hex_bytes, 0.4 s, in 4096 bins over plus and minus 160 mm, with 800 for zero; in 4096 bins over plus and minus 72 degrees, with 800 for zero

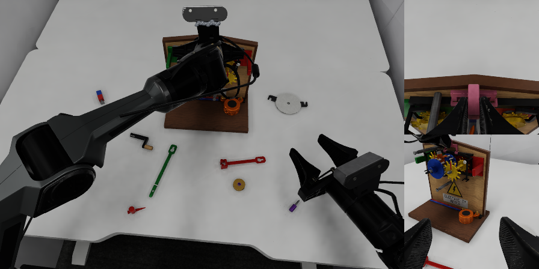R 202 482 249, -43 17 88, 90 1 44, 59. L 16 462 500, 5 55 84, 100 0 -5, 9. Camera 702, 0 87 50, 100 0 0

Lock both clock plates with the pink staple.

8008008008008008006787F1803811800800800FFF
